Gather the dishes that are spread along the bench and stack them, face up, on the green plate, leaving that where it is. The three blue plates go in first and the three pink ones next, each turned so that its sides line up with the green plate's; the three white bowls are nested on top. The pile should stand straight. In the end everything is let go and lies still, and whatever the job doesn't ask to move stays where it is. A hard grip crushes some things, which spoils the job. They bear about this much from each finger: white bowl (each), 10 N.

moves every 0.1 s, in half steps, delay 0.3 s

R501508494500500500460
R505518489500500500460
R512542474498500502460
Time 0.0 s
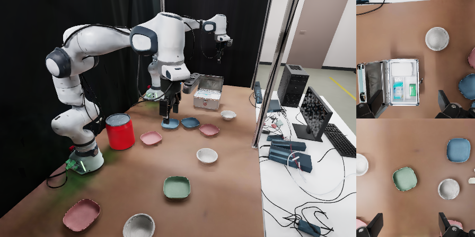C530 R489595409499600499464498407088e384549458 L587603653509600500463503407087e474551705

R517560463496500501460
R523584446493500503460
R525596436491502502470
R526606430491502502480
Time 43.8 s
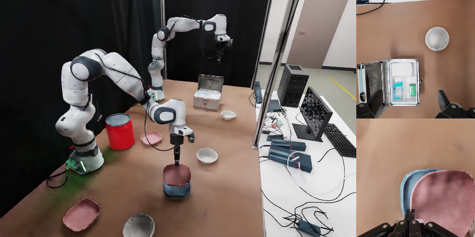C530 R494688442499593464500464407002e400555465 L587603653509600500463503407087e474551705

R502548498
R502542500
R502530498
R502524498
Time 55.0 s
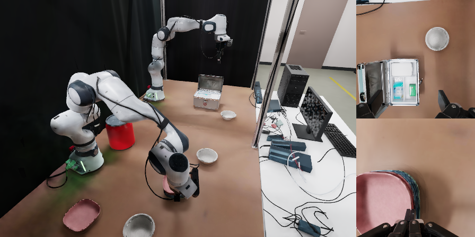C530 R493701407498593536499536407002e411571437 L587603653509600500463503407087e474551705

hold
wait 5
R502500500500500500514
R500500500500500500513
R500500498500500500511
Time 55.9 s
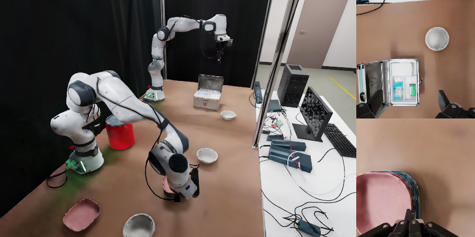C530 R494701407499593536500536407002e411571437 L587603653509600500463503407087e474551705

hold
R500490498
R501480496
R480466489
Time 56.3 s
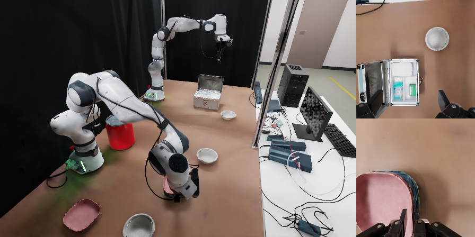C530 R494701407499593536500536407015e411571437 L587603653509600500463503407087e474551705

R457462480500498500500
R418468471500486500500
R397476466500478500500
R379484464500468502500
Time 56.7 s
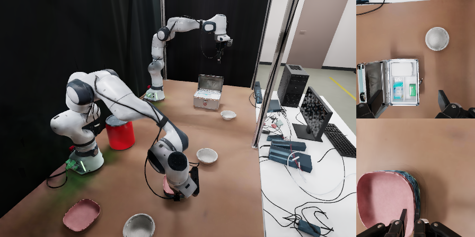C530 R491696405499593536500536407015e408568438 L587603653509600500463503407087e474551705

R375486462498462500500
R373492463498456500500
R373494463498454500500
R371498463500452502500
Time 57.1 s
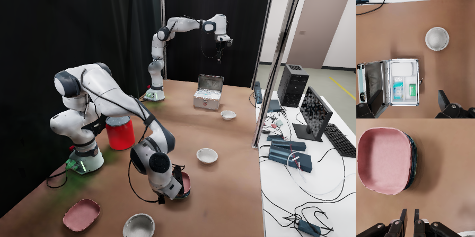C530 R468692397491593535521537409015e399562438 L587603653509600500463503407087e474551705

R373498463500450502500
R373500463500450500500
R373500463498452500500
R375504463498458500500
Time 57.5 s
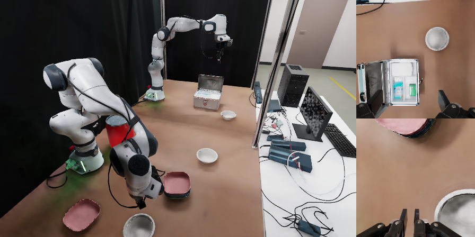C530 R441691389480593530552537423015e390557440 L587603653509600500463503407087e474551705

R379506464498460500500
R394512468500468500500
R406514473500476500500
R433518481500484500500
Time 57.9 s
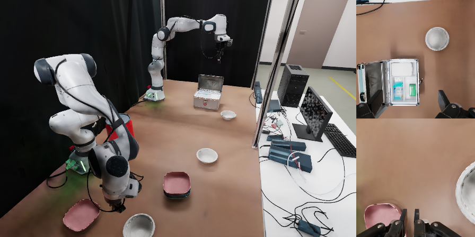C530 R413692380471593522576536446015e382553442 L587603653509600500463503407087e474551705

R450522487498490500500
R476522497
R490520500
R498512498
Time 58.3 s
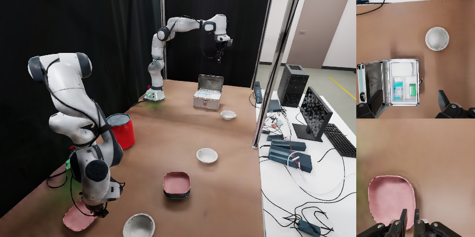C530 R401696377469593519581536454015e379552442 L587603653509600500463503407087e474551705

R498504498
hold
hold
hold
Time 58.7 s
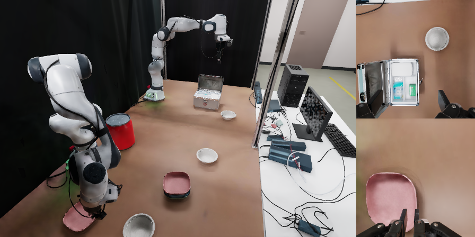C530 R399699377470593518582535455015e379553441 L587603653509600500463503407087e474551705

R496508499500500502510
R494518501500500502510
R491538502500500502507
R489550502
R489548502
R492538500
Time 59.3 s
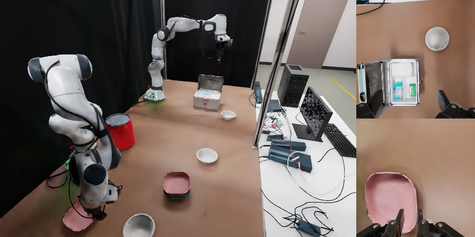C530 R398703378469593518581536455025e381554438 L587603653509600500463503407087e474551705

R496522499
R498514500
R498506500
hold
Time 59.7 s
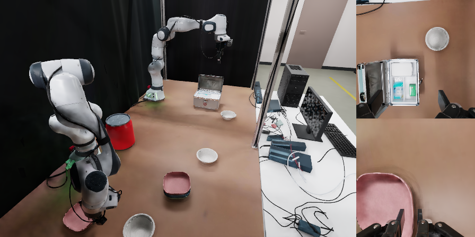C530 R397710378468593518581536455024e383556435 L587603653509600500463503407087e474551705

hold
hold
R498502500498498500476
R496504499498498500476
R498502502500500500480
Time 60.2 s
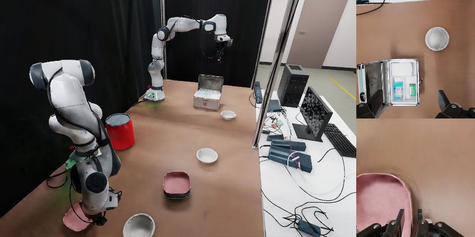C530 R397711378468593518581536455024e384557434 L587603653509600500463503407087e474551705

R500500500500500500490
hold
hold
R500488500
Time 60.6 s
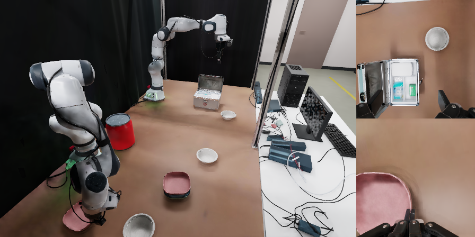C530 R396711378468593517582536455002e383557435 L587603653509600500463503407087e474551705

R500474500
R500444500
R500424502
R499434504
R499456504
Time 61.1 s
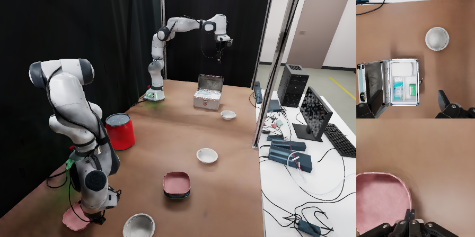C530 R397704377469593517582536455002e381554438 L587603653509600500463503407087e474551705

R499488504
hold
hold
hold
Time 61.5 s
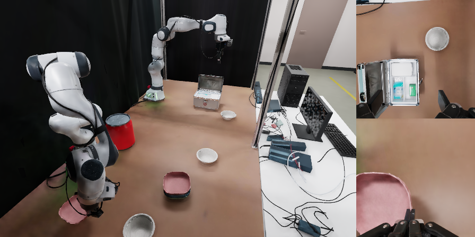C530 R396696378469593517582536455002e377551443 L587603653509600500463503407087e474551705

R513496505500502500498
R527494508500504500498
R562488518502512500498
R586486526502520500498
R617484535502530500498
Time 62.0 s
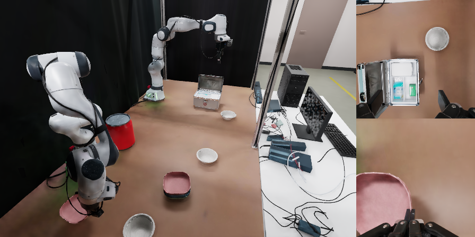C530 R400695379469593518581536453002e378552444 L587603653509600500463503407087e474551705

R629484537500538500498
R633480538500544500498
R631480536500546500498
R631482538502548500498
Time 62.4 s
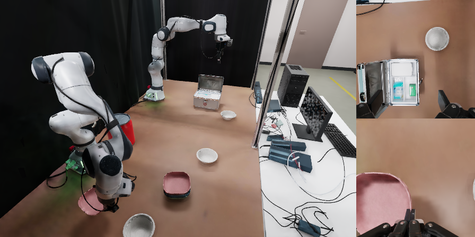C530 R424692386474594524567535435002e384553443 L587603653509600500463503407087e474551705

R633484538502550500498
R633482538502550500498
R633482536500550500498
R629482537500544500498
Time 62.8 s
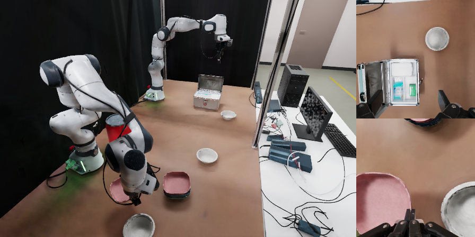C530 R452688395484593532539536415002e391556442 L587603653509600500463503407087e474551705

R627486537500540500498
R614490532500532500498
R599494524500524500498
R572498516502516500498
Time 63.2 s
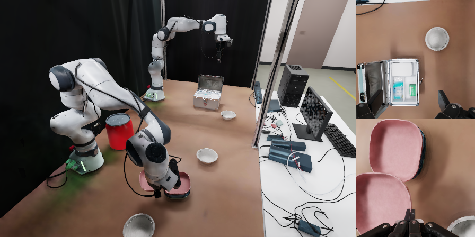C530 R476684402494594535513535407002e397560442 L587603653509600500463503407087e474551705

R559500513502510500498
R531506507
R518510504
R502508500
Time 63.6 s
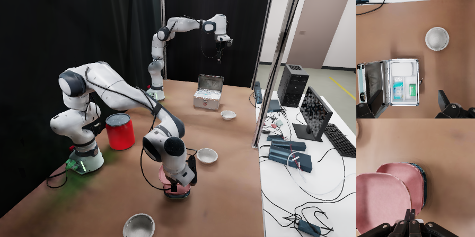C530 R492683406498594535501535406002e404563441 L587603653509600500463503407087e474551705

R503502497
hold
hold
hold
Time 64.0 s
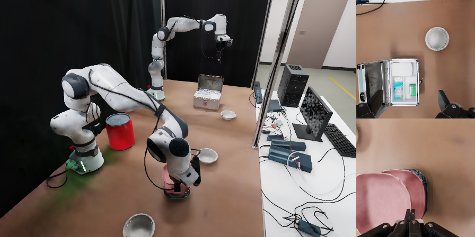C530 R494684407498594535501535406002e405565440 L587603653509600500463503407087e474551705

hold
R502512500
R502520500
R502538498
R504548501
R502550500
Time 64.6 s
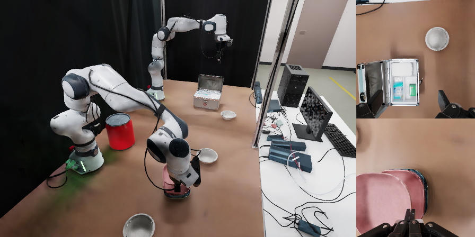C530 R494686407498593536501536407002e406566440 L587603653509600500463503407087e474551705

R504544501
R502530498
R502524500
R502516500
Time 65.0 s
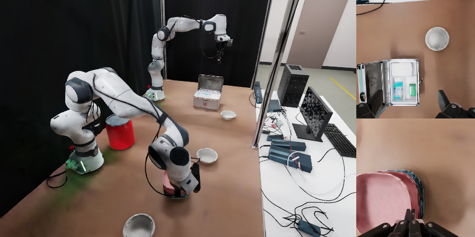C530 R494696407498593536501536407002e409569438 L587603653509600500463503407087e474551705

R502510500
R502504500
hold
hold
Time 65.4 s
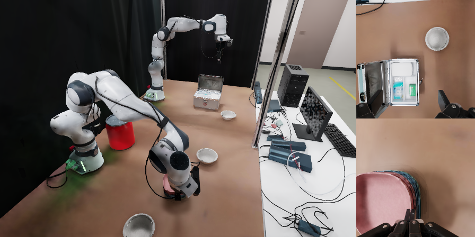C530 R494699407498593536501536407002e410571437 L587603653509600500463503407087e474551705

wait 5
R500500500500500498514 L499510494500500500460
R500500500500500498512 L501518488502502500460
R498500500500500500511 L502542472504504499460
L504558462509504496460
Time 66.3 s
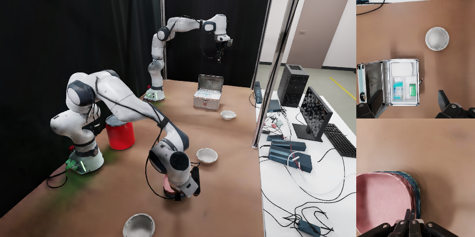C530 R494700407499593536501536407009e410571437 L587604652508600500463503407079e475552705

R498488498 L504586446513508495460
R499478494 L504598437518510494469
R483466478500502500500 L505608431520512492480
R465462463500504500500 L507608432523514491490
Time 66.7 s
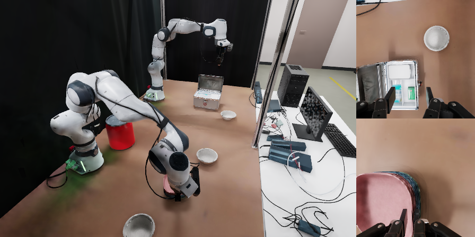C530 R494699407499593536501536407015e410570437 L587616645510599505459509409042e477553702

R436470438506514499500 L507606432523516487500
R422476427510522500500 L509606432525518487500
R410490416515534497500 L507608432526518485500
R408492416515540495500 L509606432526516485500
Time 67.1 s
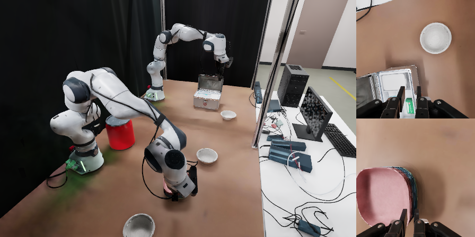C530 R488692400501593537496537407015e405567436 L588639631517596520451526417021e484559693

R408496418516544493500 L512606431524516485500
R408498418518544492500 L511604433522516484500
R412502419517546489500 L513606435520516484500
R410504416517546489500 L512604437518514484500
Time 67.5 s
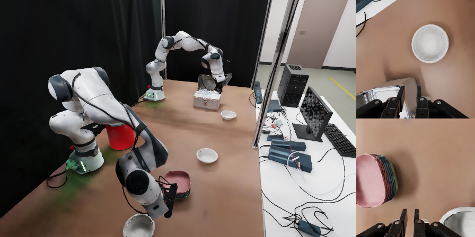C530 R468690381514588544471547416015e396565430 L588662616530589534444545431021e490570681

R416508419513540489500 L514594446515510487500
R421510423511534488500 L516584455510508490500
R435514434508526492500 L516564473508506494500
R447514445505518495500 L516554483505504495500
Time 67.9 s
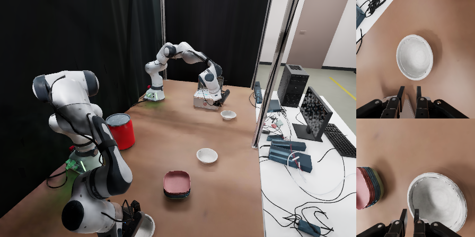C530 R449690363536581546450558436015e388566423 L590685604543580542442560444021e494586668

R468520462503510497500 L512534492
R479524475503506497500 L510520500
R494524492 L507504504
R504520499 L504500501
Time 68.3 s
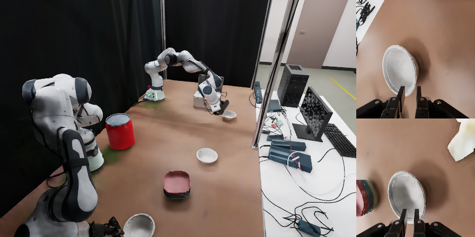C530 R436694351546577543443563447015e383570416 L592697600547577544443564449021e496597661

R507508504
R504504499
hold
hold
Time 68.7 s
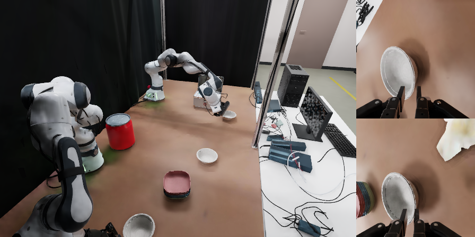C530 R437697351547577543443564448015e383571414 L593698600547577543443564448021e497598661

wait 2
R502508502500500500508 L506508501
R505516505500500500508 L509514504
R513534513498500500506 L521530509
R522544519 L528540512
R524548522 L531544515
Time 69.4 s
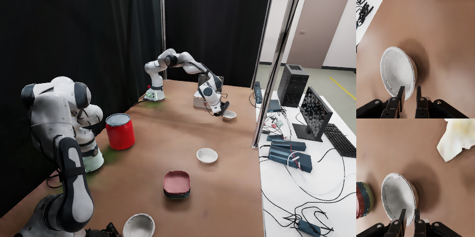C530 R437698351547577543443564448023e384572414 L594699600547577544443564449021e497600661

R522542519 L529540517
R517530514 L521528515
R515524514 L516522512
R510516509 L511514507
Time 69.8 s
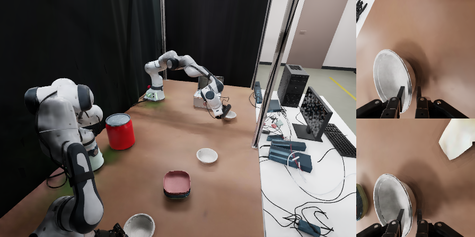C530 R441708356547577543443564448023e387575413 L600708604547577543443564449021e500605661

R507512506 L507510504
R502504502 L504504501
hold
hold
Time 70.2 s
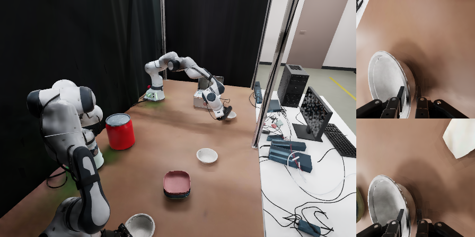C530 R443711358547577543443564448023e388576412 L601711606547577543443564449021e501608661

hold
R500500500500500502486 L500498500498500500488
R502500500500500502486 L500498500498500500488
R502500500500500500489 L500498500500500502491
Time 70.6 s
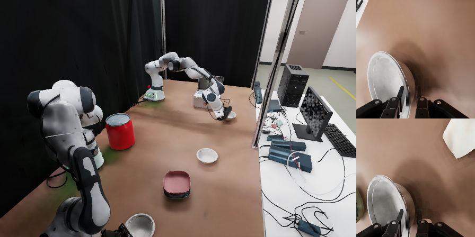C530 R443711358547577543443564448023e388576412 L601711606547577543443564449021e501608661

hold
hold
R500500500
R502492502 L498492500
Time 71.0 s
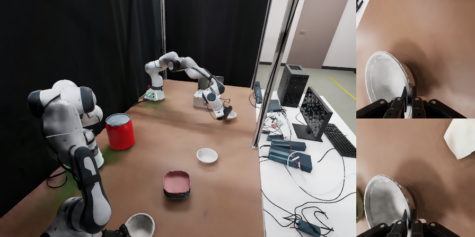C530 R443711358547577543443564448009e388576412 L602711606547577543443564448009e501608661

R500484500 L498486500
R498464502 L498464502
R498452502 L498450502
R498440502 L500438502
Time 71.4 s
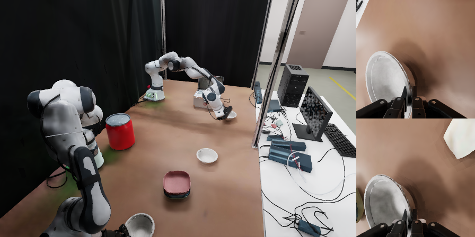C530 R444710358548577543444564448009e388575413 L602710605547577543443563448009e501606662

R498438502 L498438502
R498456502 L497456503
R498474502 L497472503
R498494502 L498492502
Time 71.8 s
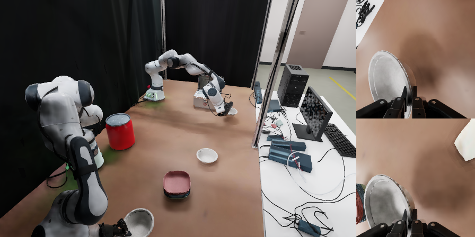C530 R444698358548577542444564448009e386570417 L602698605547577543443563448009e500601663

hold
hold
hold
hold
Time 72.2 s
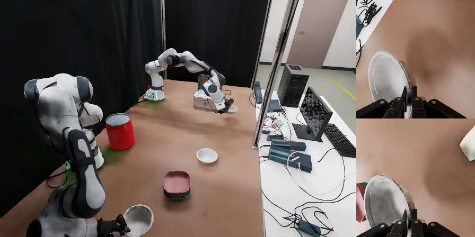C530 R444695358547577543443564448009e385568419 L601695605546577543442563448009e499598664

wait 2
R506498508 L491498494
R511496515 L484498488
R527490535500498502500 L462498469500506498500
R539486546 L447496455500508498500
R558480569498494502500 L422494437500514498500
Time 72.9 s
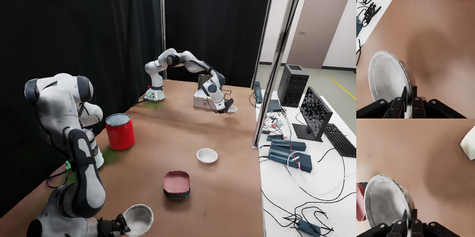C530 R444695359547577543443564448009e385567420 L600694604546578543442563448009e498597663

R566478581496492501500 L412492429500518498500
R571474592496490501500 L403492423498522498500
R573474592495488503500 L401494420498526498500
R573474592497488503500 L403494421500528500500
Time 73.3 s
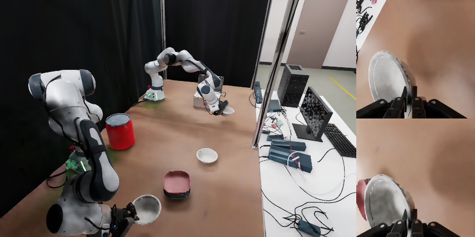C530 R455691373544578545445563444009e387562427 L585694592550578538437563454009e493594660

R573476592495488503500 L405494421500528500500
R569476592496488501500 L406494419500530500500
R568476587496490501500 L404494419498530498500
R561482573498492502500 L401494420498528498500
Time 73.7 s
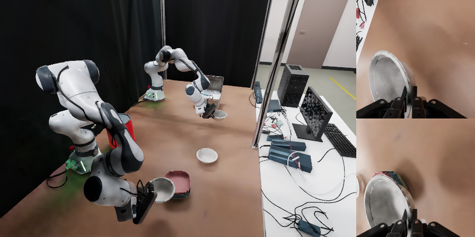C530 R471685393538580547450560438009e389558437 L564692574557578527429563468009e484589657

R551488563498494502500 L402494418500528500500
R537496545 L406496419500526500500
R529496533 L410498418498524500500
R516504518 L420502427500518498500
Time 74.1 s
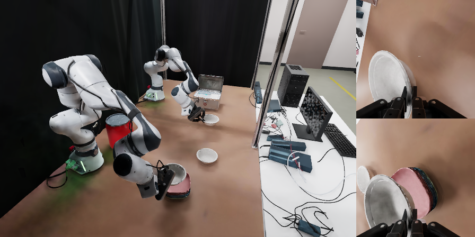C530 R484681410534581548454558433009e390555443 L542691557561578514424563484009e477588654

R508508508 L428502437500514498500
R502506500 L449502452500508498500
R504504499 L461506463500506500500
R504502499 L484508480
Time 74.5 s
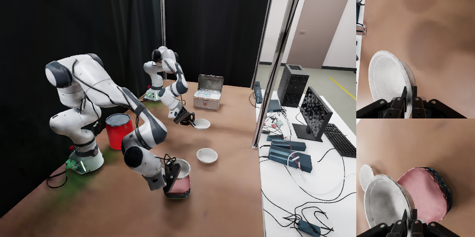C530 R487681415533582547454558433009e391555445 L524691542563578505422563495009e471590649

R504502499 L492512488
R504502499 L501508496
R504502499 L501502496
hold
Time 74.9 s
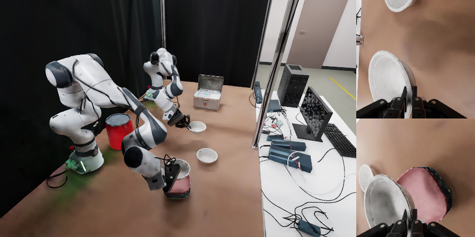C530 R487681415533582547454558433009e391555445 L518692537563578503422563497009e468594647

hold
hold
hold
hold
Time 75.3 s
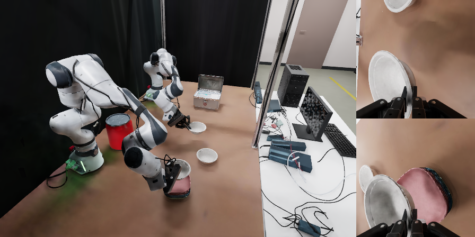C530 R488681414534581547454558433009e392556444 L518692537563578503422563497009e468595646

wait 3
R500506500 L500508500
R498514500 L500516500
R498532500498498500500 L500534500498500500500
R496544499 L500544500496500499500
R498548500 L500550500
R498546498498500498500 L500546500496500501500
